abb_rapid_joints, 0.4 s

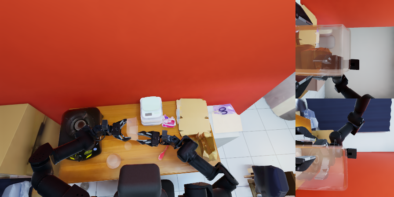R joints -6 -45 32 -126 -41 9 34, 334 14 347, 14 99 0, 99 -14 0, 33. L joints -68 62 -101 -105 69 -27 -41, 384 57 344, 0 -100 0, -100 0 1, 95. Camera 77 -41 1329, 47 0 -88, -3 -100 -1
T_ROB_R: MoveAbsJ [-5.8,-45.3,32.3,-126.4,-41.0,9.0,34.5], vmax, fine, tool0;
T_ROB_R: g_MoveTo 33.3;
T_ROB_L: MoveAbsJ [-67.6,62.4,-101.4,-105.3,68.7,-26.7,-41.1], vmax, fine, tool0;
T_ROB_L: g_MoveTo 95.4;

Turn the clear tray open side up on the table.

T_ROB_R: MoveAbsJ [-7.7,-43.0,34.1,-126.1,-39.8,10.8,33.6], vmax, fine, tool0;
T_ROB_R: g_MoveTo 32.1;
T_ROB_L: g_MoveTo 88.1;
